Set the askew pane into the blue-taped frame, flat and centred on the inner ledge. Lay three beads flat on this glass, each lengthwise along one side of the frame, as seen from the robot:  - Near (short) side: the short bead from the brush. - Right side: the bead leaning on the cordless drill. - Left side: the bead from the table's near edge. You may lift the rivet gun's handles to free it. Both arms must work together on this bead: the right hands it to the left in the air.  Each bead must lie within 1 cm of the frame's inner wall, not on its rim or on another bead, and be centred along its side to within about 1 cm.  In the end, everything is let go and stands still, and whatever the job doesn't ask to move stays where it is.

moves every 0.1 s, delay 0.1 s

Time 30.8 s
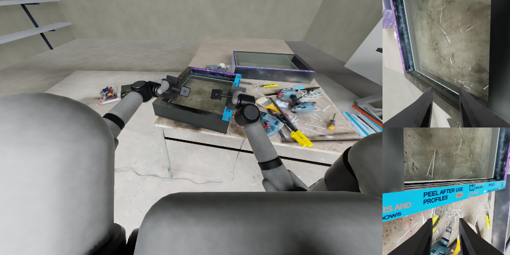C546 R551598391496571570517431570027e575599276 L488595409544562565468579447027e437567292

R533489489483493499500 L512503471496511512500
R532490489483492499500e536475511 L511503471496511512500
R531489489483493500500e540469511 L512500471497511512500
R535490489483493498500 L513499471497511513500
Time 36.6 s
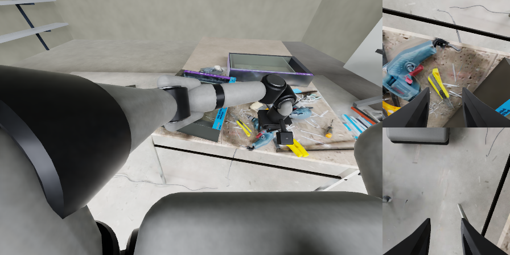C545 R635604292475597498496501600031e610497244 L576605345501598520400501498033e489543307

B514486500
B515486500
B515487500
B514487500
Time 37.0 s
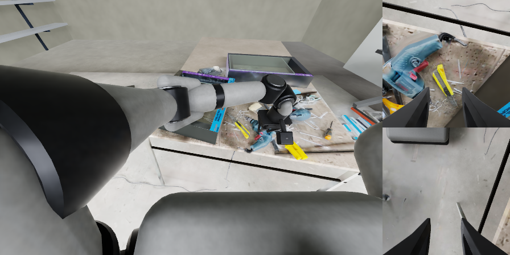C546 R635598295475597498495501600031e611491247 L576599347500598520400501498033e489538309

B514487500
B514486500
B514486500
B514486500
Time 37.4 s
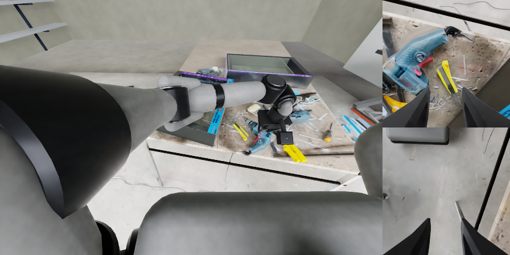C545 R629603297475597499497501600031e605496249 L571604350501598520400501499033e484543313

B514486500
B514486500
B514487500
B515487500
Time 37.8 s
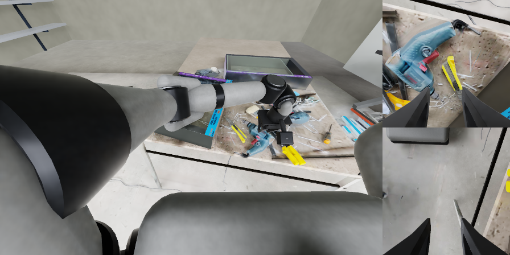C545 R632600295475597499497501600031e607493248 L574601349501598520400501500033e487540313

B515487500
B514486500
B514486499
B514486500
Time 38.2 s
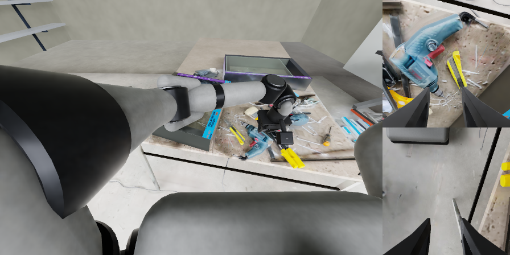C545 R633603294475597498496501600031e609495247 L575604347501598520400501498033e488542310

B514486500
B514487500
B514487500
B514487500
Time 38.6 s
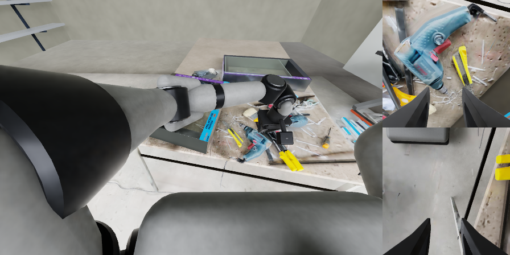C545 R635602295475597498496501600031e610495248 L576603348501598520400501498033e489542311

B514486500
B514486500
B515486500
B515486500
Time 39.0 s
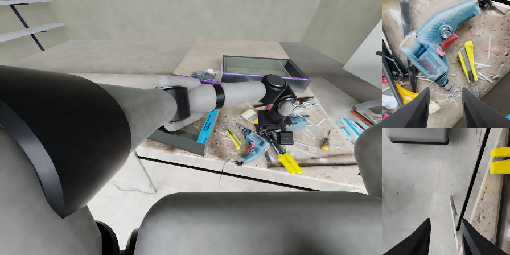C547 R636603294475597498496501600031e611496246 L577604346501598520400501498033e490543308

B515486500
B514486500
B514487500
B514487500
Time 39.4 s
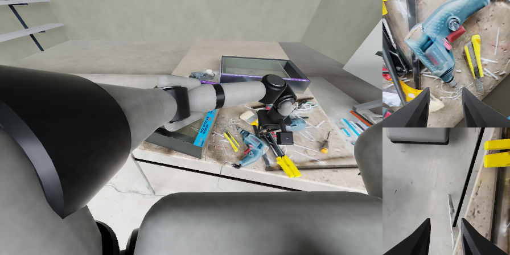C545 R634603295475597498496501600031e610496248 L575604348501598520400501498033e489543310

B514487500
B514486500
B514486500
B514486500
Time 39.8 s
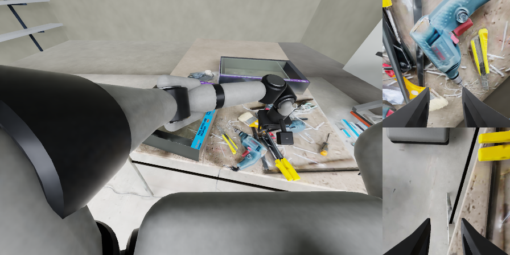C545 R635603296475597498495501600031e611496249 L576604349500598520400501498033e489543311

B514486500
B514487500
B514487500
B514487500
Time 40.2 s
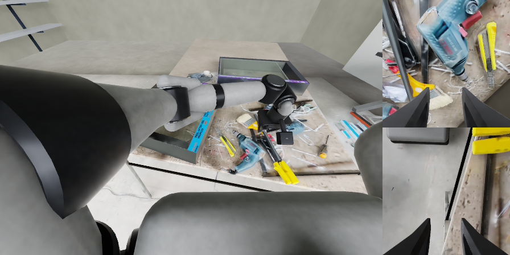C545 R637603295475597498496501600031e612496248 L578604348501598520400501498033e491542311

B515486500
B515486500
B515486499
B514486499
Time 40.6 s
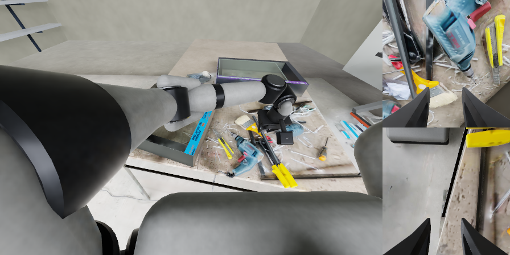C545 R636603295475597498495501600031e612496247 L577604347500598520400501497033e490542309

B514486500
B514487500
B514487500
B514487500
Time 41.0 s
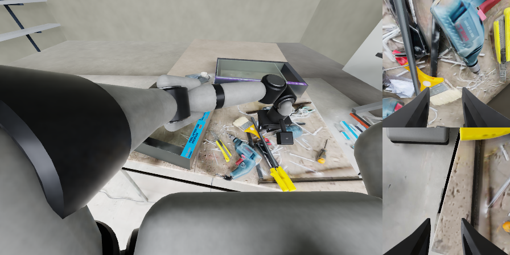C545 R634602294475597498496501600031e610495247 L576603347501598520400501498033e489542310

B514486500
B514486500
B514486500
B514486500
